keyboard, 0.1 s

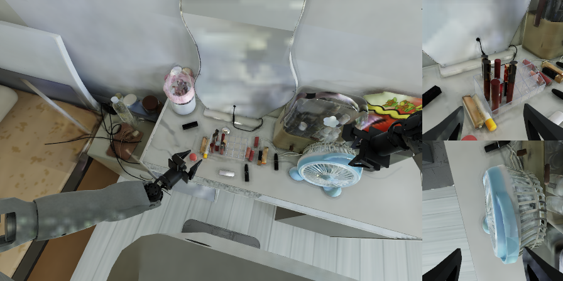R 449 614 220, -14 99 5, 41 1 91, 59. L -64 784 274, 65 21 73, 74 0 -67, 59. Base. Head 15 66. Camera 931, 0 92 40, 100 0 0

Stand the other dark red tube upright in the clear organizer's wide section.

R> d3 w1 l1
